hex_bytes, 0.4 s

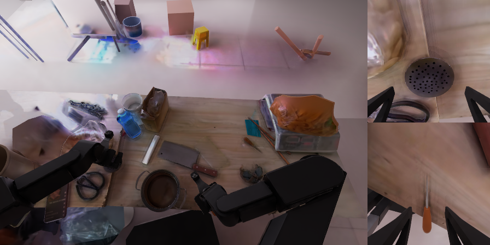R 99 702 22, 0 100 1, 82 -1 58, 46. L -327 676 170, 0 100 2, 98 0 -19, 99. Base. Camera 745, 0 88 47, 100 -1 0

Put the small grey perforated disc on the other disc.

8008008008008008008AB7EC81488C7EC7ED801000800800800
